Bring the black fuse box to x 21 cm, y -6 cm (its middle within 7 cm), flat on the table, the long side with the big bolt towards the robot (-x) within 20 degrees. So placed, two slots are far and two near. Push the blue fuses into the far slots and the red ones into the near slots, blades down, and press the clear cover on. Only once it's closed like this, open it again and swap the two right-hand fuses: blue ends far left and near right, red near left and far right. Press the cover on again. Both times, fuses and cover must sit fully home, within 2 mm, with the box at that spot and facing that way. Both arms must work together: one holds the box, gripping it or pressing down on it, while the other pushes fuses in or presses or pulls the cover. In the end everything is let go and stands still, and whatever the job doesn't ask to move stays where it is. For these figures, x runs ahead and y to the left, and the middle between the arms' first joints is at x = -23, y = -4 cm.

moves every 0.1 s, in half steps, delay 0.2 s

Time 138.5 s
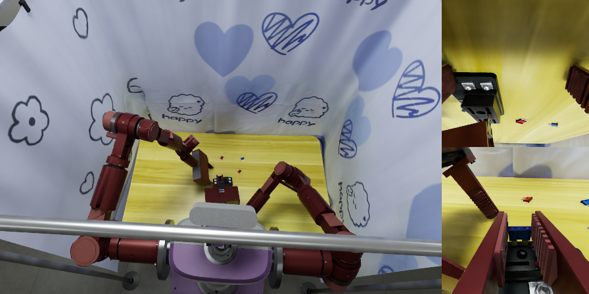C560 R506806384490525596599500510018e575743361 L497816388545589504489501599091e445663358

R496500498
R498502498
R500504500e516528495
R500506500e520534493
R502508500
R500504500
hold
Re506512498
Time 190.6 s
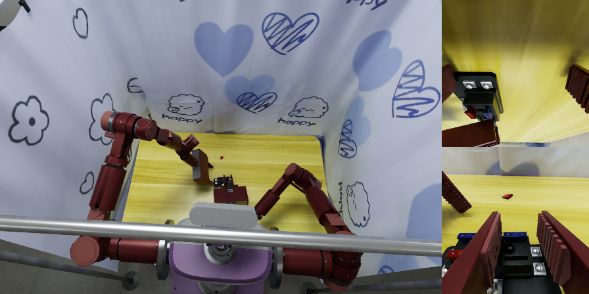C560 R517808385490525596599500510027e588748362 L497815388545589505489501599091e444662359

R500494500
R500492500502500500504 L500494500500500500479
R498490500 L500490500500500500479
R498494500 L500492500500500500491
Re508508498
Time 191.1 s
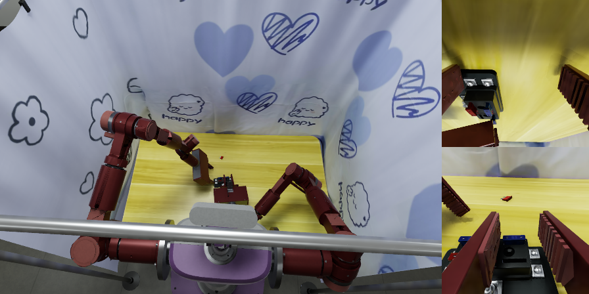C560 R517807385490524597599500510030e588748362 L497814388545589505489501599076e444662358

Re508508498
hold
hold
hold
L502502494e500502500
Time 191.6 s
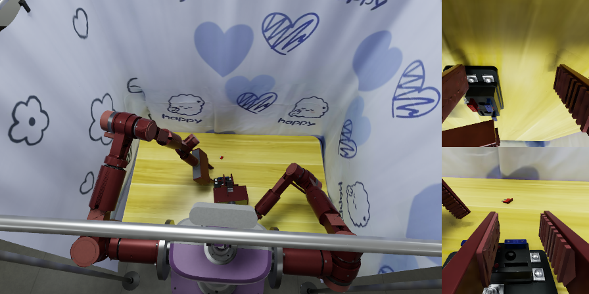C560 R517806386490524597599499510031e589748362 L497814388545589504489501599071e444661358

L503506478496502496500e502504502
L506508464493504490500e506508502
L509508457493502486500e510512503
L514506459497502482500e510512503
L516502469501500482500e510514503
L515498485503496482500e510514503
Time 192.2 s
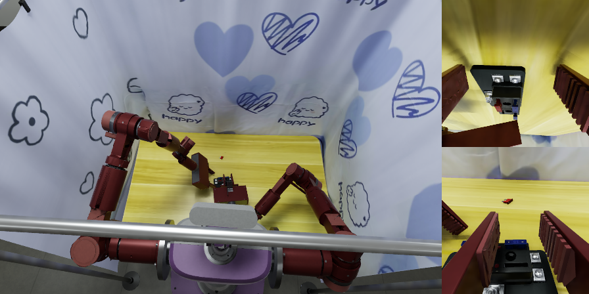C560 R517806386490524597599500510031e589748362 L499814381552585500492505600071e446662358

L514496497507496484500e510512503
L508496506509496487500e508510502
L502496506506496494500e504506502
Le502502500
hold
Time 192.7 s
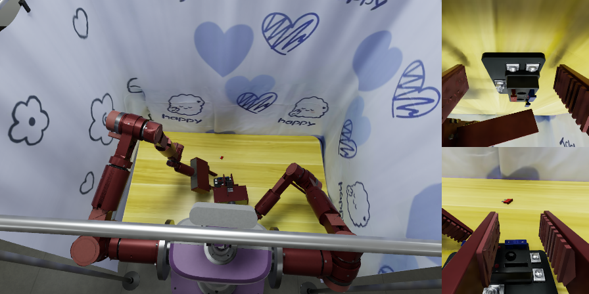C560 R517806386490524597599500510031e589748362 L503814378564577506490500600071e448665359

hold
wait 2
L500502500500500500493
L500504502500500500493
L498506502e475506516
L498506500e469506518
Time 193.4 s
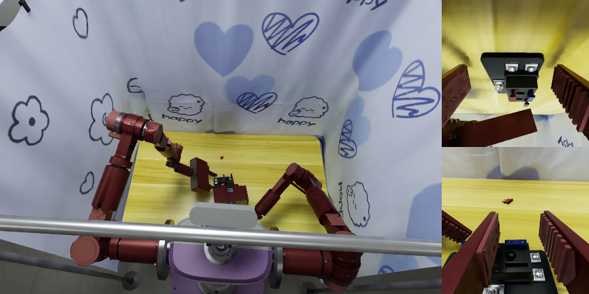C560 R517806386490524597599500510031e589748362 L502814378564577506489500599066e448666359

L500504500
L500504500
L498504500
L498502500500500500460
L500502500500500500460e488502507
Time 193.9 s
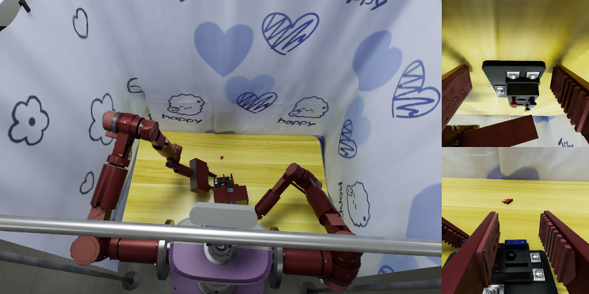C560 R517806386490524597599500510031e589748362 L502815378564577506490501599065e444667361

L500500500500500500460e488502507
L500500500500500500460
L500500500500500500460
hold
hold
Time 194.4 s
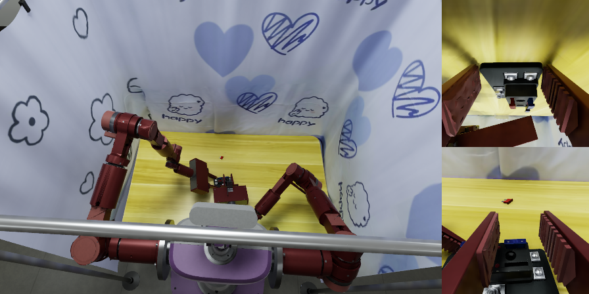C560 R517806386490524597599500510031e589748362 L502815378564577506489501599050e443667362

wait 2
R498498502498500502500e502494502
R493496510496496506500e502480508
R485494519497492512500e505460516
R480488529495488516500e505440520
R478486535491486519500e509418523
R478482537487486521500e509402523
R480480537483484523500e509386519
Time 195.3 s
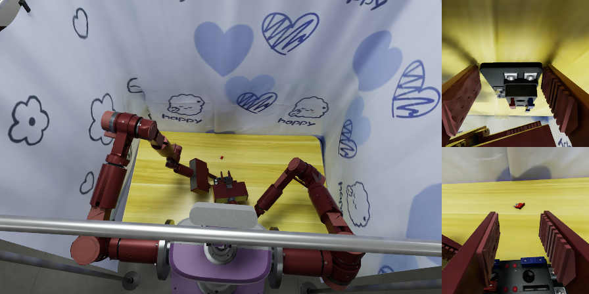C560 R512804390480526595598511517031e590738365 L502815378564577506489501599050e443667362

R488478537479486523500e511372513
R500476534475490522500e512368503
R510474531473494520500e512360493
R524472529469498518500e511354481
R535470522467504516500e510354469
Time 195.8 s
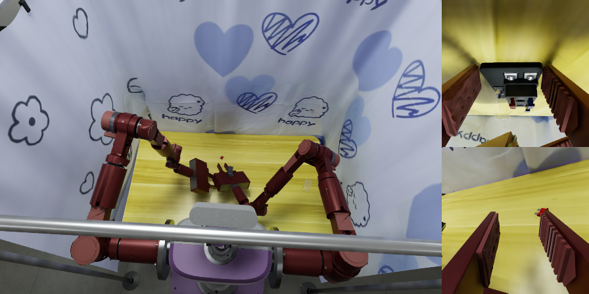C560 R509799398462538584590537523031e593707368 L502815378564577506489501599049e443667362

R547466517467510514500e509358457
R555466513467514512500e509366447
R562462506469518510500e508374439
R562462500471522510500e506388436
R562462496473522510500e506402434
